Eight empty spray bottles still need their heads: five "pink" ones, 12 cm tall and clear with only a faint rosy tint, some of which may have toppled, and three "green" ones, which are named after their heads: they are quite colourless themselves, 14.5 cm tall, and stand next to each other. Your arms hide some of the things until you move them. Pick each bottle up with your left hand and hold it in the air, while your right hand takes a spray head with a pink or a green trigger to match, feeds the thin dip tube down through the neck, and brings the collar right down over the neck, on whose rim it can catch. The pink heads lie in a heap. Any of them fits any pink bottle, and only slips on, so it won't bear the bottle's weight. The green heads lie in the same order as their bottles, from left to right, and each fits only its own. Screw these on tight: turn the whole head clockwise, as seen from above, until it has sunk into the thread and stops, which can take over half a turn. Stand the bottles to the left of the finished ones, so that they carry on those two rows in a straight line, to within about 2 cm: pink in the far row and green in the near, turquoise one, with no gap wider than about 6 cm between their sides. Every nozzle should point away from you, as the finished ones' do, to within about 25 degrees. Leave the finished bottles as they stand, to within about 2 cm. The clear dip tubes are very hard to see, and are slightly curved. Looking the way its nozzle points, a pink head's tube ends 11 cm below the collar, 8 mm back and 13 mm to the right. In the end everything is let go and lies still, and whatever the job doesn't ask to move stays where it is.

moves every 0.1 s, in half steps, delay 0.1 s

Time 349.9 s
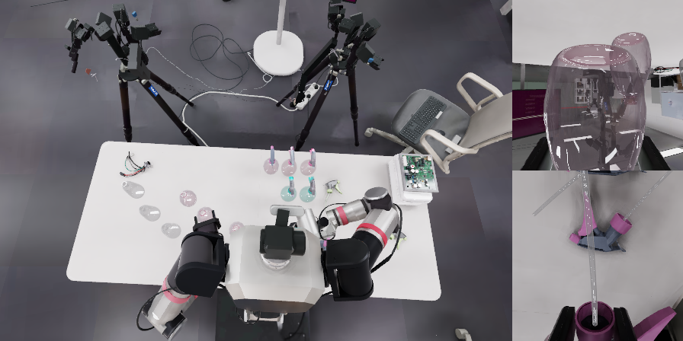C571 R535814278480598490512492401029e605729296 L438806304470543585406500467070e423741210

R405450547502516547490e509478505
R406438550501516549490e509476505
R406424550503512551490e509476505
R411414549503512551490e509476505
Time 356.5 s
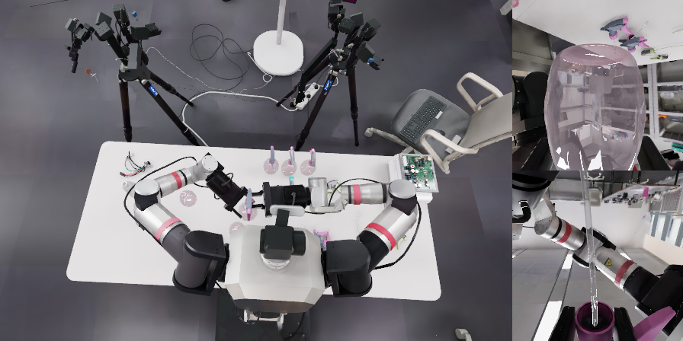C571 R489729301400497491509501400029e612710298 L489779302569542441565500576069e407719300

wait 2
R500508500
R502516501
R500520500
R500520500499502502490
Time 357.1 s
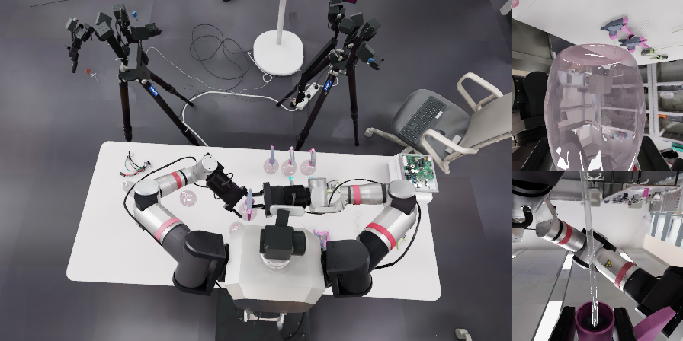C571 R490731301400497491509501400029e612712298 L489779302569542441565500576069e407719300

R500518500
R500518500
R498520499
R498522499
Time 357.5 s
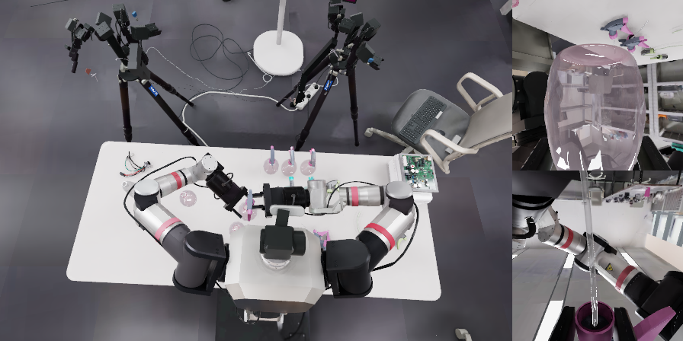C571 R490735301400496492508501400029e611715297 L489779302569542441565499576069e407719300

R497524501
R496528501
R496528501
R496528501
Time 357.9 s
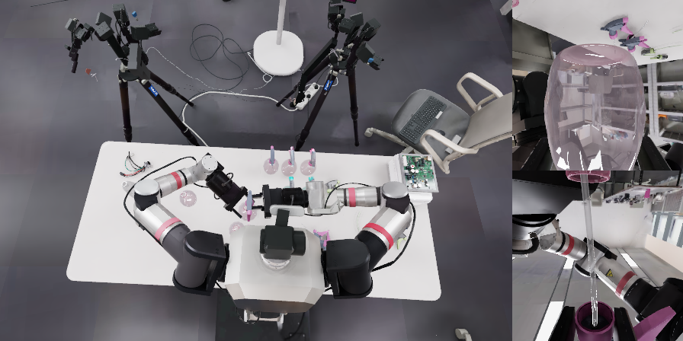C571 R489740302400496492508501400029e610718298 L489779302569542441565499576069e407719300

R495528503
R494528500
R496516499
R498514499
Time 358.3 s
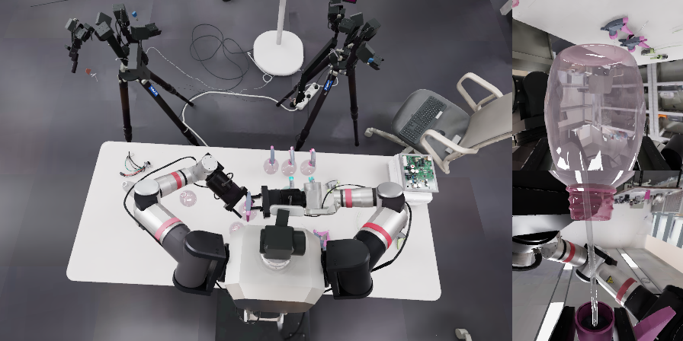C571 R488745302400496492508501400029e608720298 L489779302569542441565500576069e407719300

R497518501
R496520501
R496516499
R498516499
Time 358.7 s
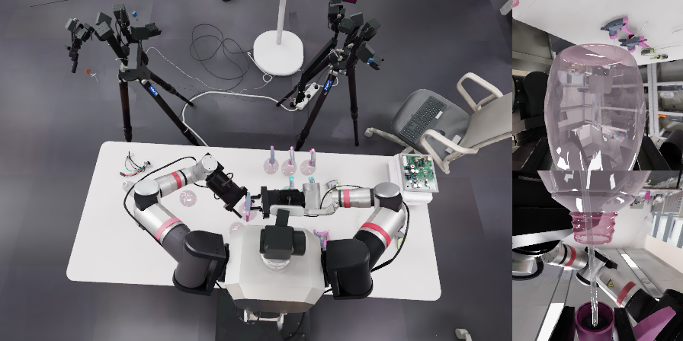C571 R488748303400496492508501400029e607722298 L489779302569542441565500576069e407719300

R498516499
R498514499
R498512499
R498512499
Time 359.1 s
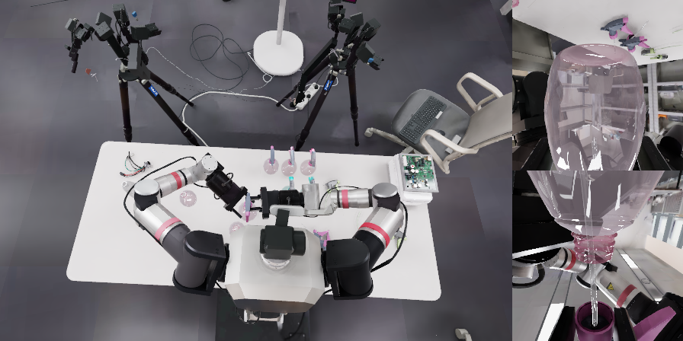C571 R488751303400496492508501400029e606724298 L489779302569542441565500576069e407719300

R498510499
R498508499
R498508499
R499508497
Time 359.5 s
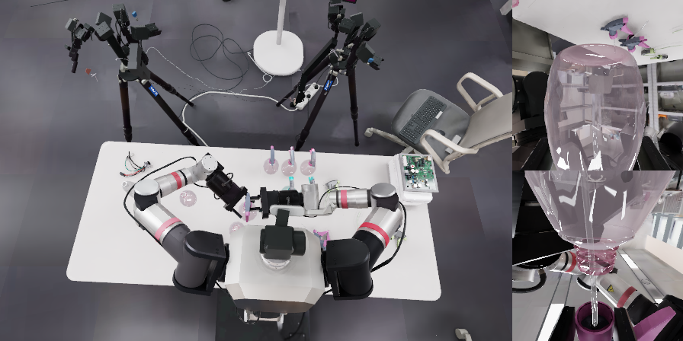C571 R487753303400496492508501400029e606725298 L489779302569542441565500576069e407719300

R499508497
R498506499
R498506499
R499506497
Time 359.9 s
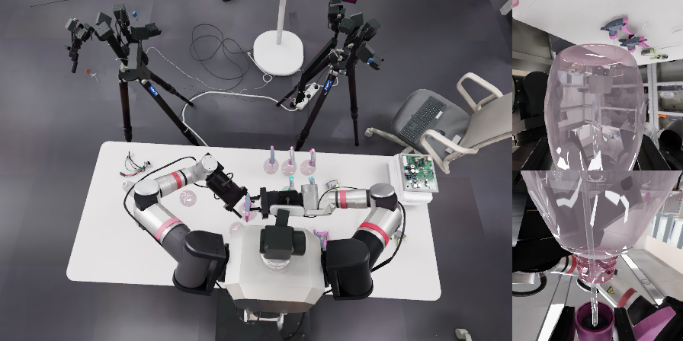C571 R487754303400496492508501400029e605725298 L489779302569542441565500576069e407719300

R499508497
R498508499
R498506499
R499506497
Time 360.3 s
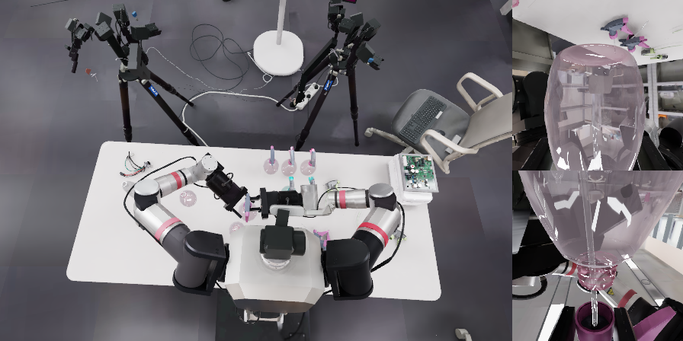C571 R487755303400496492508501400029e605726298 L489779302569542441565500576069e407719300

R499506497
R498508499
R498506499
R499504497
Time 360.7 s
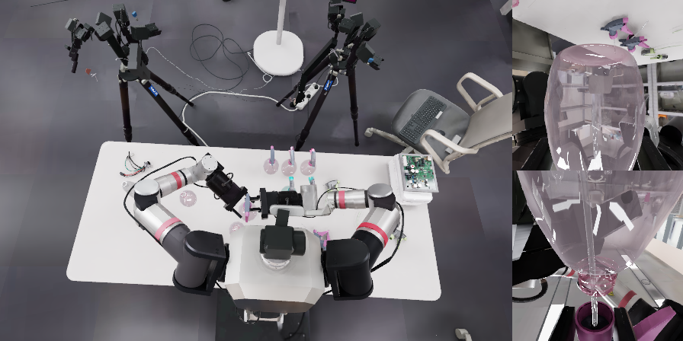C571 R487756303400496492508501400029e604726298 L489779302569542441565500576069e407719300

hold
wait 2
R497510497509498492490
R496520494518498485490
R497514497514500488490
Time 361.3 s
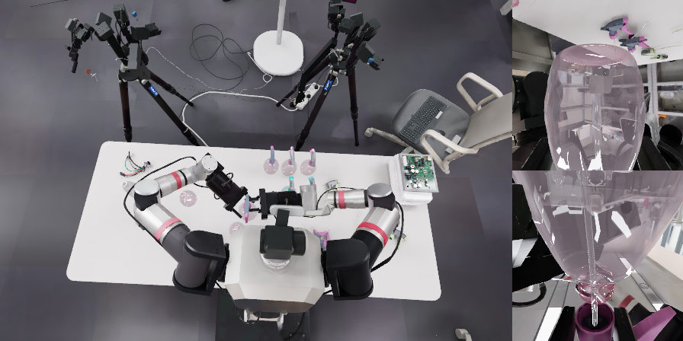C571 R486759303400502491509507401029e604726299 L489779302569542441565500576069e407719300

R497512497514500490490
R496514499517500487490
R496514499517500487490
R498512499511500491490
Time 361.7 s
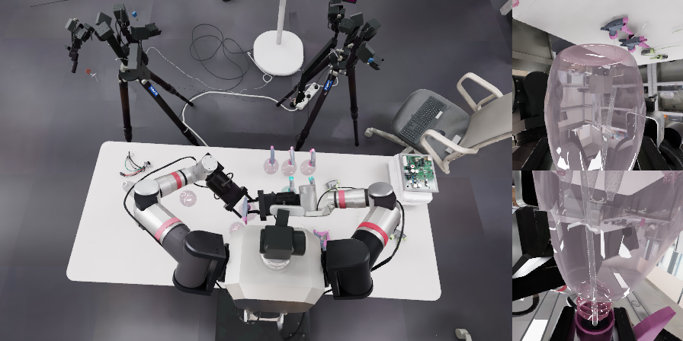C571 R486762302401512492510516402029e604725299 L489779302569542441565500576069e407719300

R500512500508500494490
R500510500506500496490
R501506503501492496490
R503504505499486497490
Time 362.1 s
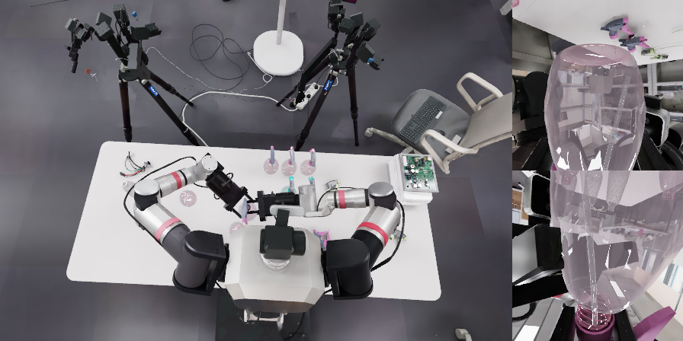C571 R486764302402516490513519403029e603723301 L489779302569542441565500576069e407719300

R504504508501490496490
R504504506497488497490
R506504506492484498490
R506506508494484498490
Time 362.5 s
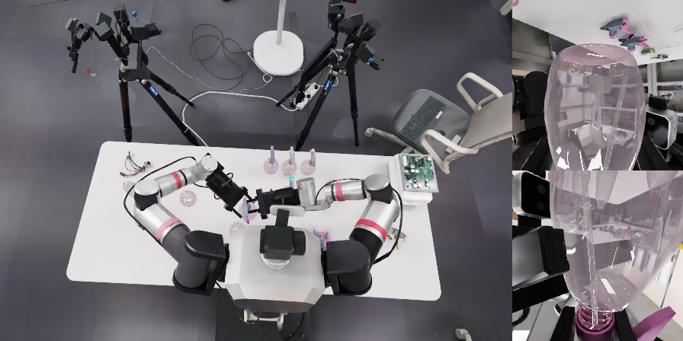C571 R486763302403516479523516404029e599718306 L489779302569542441565499576069e407719300

R506508508488486505490
R506508508481486513490
R504510508479486514490
R502510507479486512490
